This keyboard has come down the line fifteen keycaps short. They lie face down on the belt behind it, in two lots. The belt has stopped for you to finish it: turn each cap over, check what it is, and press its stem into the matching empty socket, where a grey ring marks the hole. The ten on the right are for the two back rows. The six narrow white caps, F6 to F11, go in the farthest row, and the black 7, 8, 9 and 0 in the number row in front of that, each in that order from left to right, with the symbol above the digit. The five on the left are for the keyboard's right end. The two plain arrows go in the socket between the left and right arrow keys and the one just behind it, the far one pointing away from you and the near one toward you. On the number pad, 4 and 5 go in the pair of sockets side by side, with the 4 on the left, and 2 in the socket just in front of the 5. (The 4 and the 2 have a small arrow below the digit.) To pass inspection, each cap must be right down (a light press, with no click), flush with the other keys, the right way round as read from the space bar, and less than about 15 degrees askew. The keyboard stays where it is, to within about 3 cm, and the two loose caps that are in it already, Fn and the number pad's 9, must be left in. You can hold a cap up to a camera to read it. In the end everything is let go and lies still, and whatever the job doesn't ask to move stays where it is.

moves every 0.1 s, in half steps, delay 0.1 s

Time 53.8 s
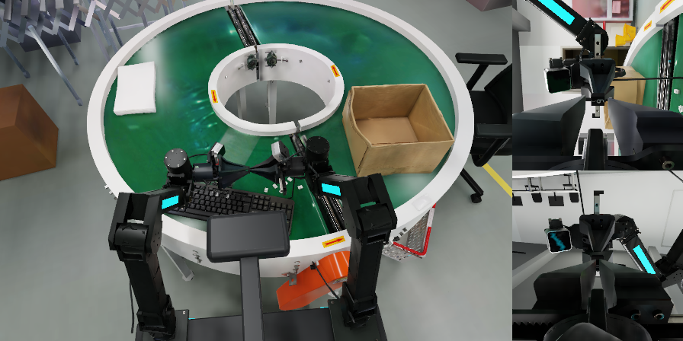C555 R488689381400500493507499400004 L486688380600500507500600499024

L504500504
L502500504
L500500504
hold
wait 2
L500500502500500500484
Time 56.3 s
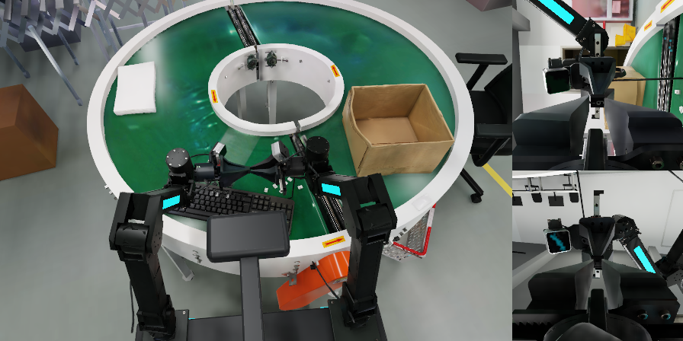C555 R488689381400500493507499400010 L487688380600500507500600498015

R535516511468514493500 L476516504481486506490
R531522515447522489500 L471524505471476509490
R526532520425534485500 L469540509460466517490
R528542527415540482500 L465552513454460522490
R526548528413542480500 L463560515449458528490
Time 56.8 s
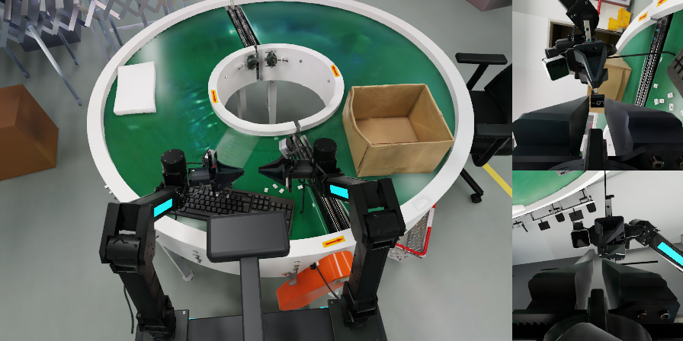C555 R495694384400507507491465407010 L481693382597511523494597477015

R526550528414544478500 L463562513449460530490
R523550530416546474500 L465562513449460534490
R521550530418548473500 L465558513450462538490
R520554526420550471500 L465558513452464542490
R520556524420552469500 L469560509452466544490
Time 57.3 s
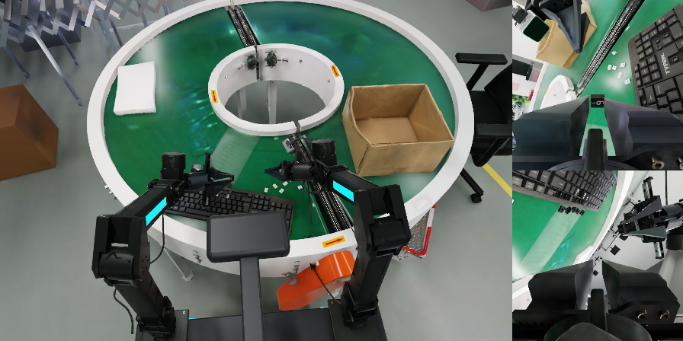C555 R500705390411538526454422457010 L473707386578548541484577438015

R522558524425554465500 L469564507452466546490
R522562522425556463500 L467566505452466548490
R522564520429558458500 L468566503453468550490
R524564518432560454500 L468564501453472552490
R525568516439560446500 L470564497455476554490
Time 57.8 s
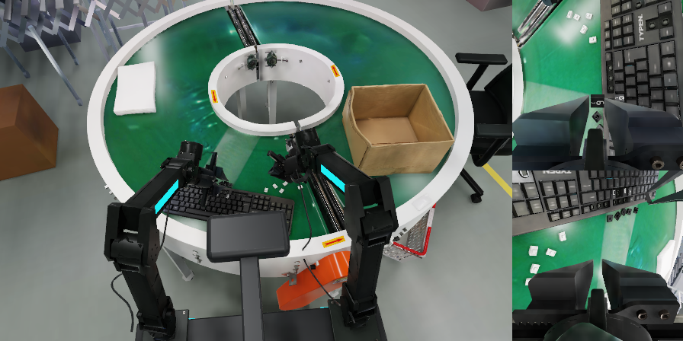C555 R503717396440576524429435526010 L467720389542585531479543412015

R527570512441560443500 L470564495455478554490
R528568506449558439500 L475556492462482549490
R528566500456556436500 L479548488466484543490
R524556496469542447500 L485538489477490528490
R523546490477530460500 L489534489488494517490
